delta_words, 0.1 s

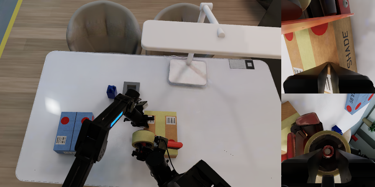R 5 912 254, -37 56 74, -78 -62 8, 23. L 24 1014 381, 55 81 -18, -79 58 22, 0. Camera 1104, -1 87 49, 100 1 0

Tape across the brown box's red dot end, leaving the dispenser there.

R right 29 down 2 near 3 tipaway 0 close 23 L down 4 tipaway 0
